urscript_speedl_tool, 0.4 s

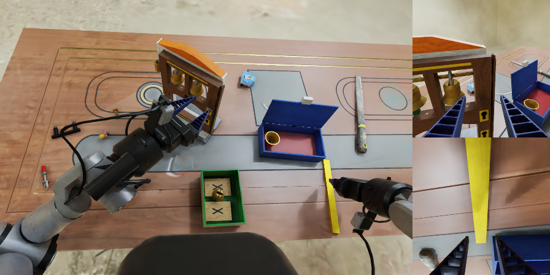R 482 670 184, 4 93 37, -100 0 10, 37. L 28 478 322, 69 0 72, 72 0 -69, 49. Camera 723, 8 90 43, 100 -9 0

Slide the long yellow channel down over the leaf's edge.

speedl(in_tool([0.004, -0.001, 0.015, 0.00, 0.00, 0.00]), a=5) # right
rq_move(160) # right
speedl(in_tool([0.000, 0.000, 0.000, 0.00, 0.00, 0.00]), a=5) # left
rq_move(133) # left
